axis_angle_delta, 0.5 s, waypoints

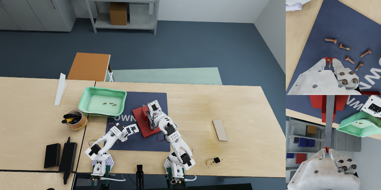R 202 -50 199, 73 44 -53, -53 85 -2, 0. L 128 98 32, 0 2 -100, 89 45 1, 8. Camera -103 -3 871, 52 -1 -85, 2 -100 2

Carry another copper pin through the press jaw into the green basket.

right rotation: -0.55 0.83 -0.07 0.1
left position: 3.3 -7.0 2.9; rotation: -0.35 -0.48 -0.80 32.0; gripper: 0.0
